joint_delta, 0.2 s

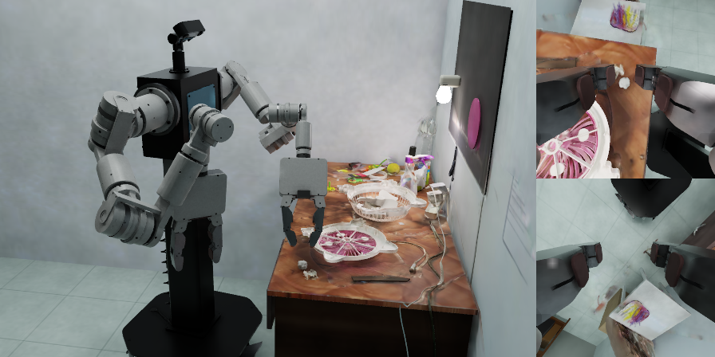R joints 154 -48 -106 -106 90 150 -85, 270 -443 94, -9 3 -100, 68 73 -4, 101. L joints -138 -113 154 -74 -35 78 -6, 531 -222 88, 17 -54 -82, -95 -31 0, 46. Camera 947 -1678 862, -32 88 -34, 94 34 0

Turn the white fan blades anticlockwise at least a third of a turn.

done
